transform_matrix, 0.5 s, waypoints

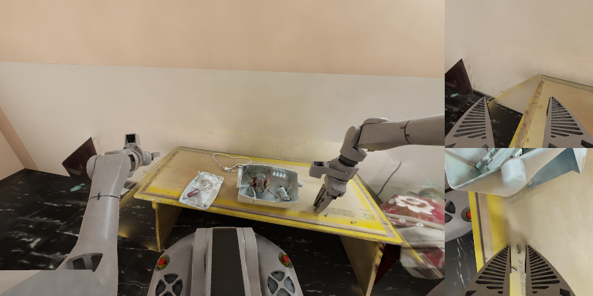R 278 -394 23, 5 13 -99, 93 -36 0, 29. L 492 372 151, 87 17 -46, 19 -98 0, 119. Base. Camera -246 25 607, 87 -3 -49, -2 -100 1
right matrix: 0.355 0.934 0.053 0.278 0.925 -0.358 0.129 -0.394 0.139 0.003 -0.990 0.023; gripper: 0.029
left matrix: 0.448 0.190 0.873 0.492 0.090 -0.982 0.167 0.372 0.889 0.003 -0.457 0.151; gripper: 0.119
base: 0.000 0.000 0.000

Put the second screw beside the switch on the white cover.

right matrix: 0.344 0.938 0.052 0.278 0.930 -0.347 0.121 -0.394 0.132 0.007 -0.991 0.019; gripper: 0.030
left matrix: 0.450 0.177 0.876 0.492 0.076 -0.984 0.160 0.373 0.890 -0.006 -0.456 0.151
base: 0.000 0.000 -0.001
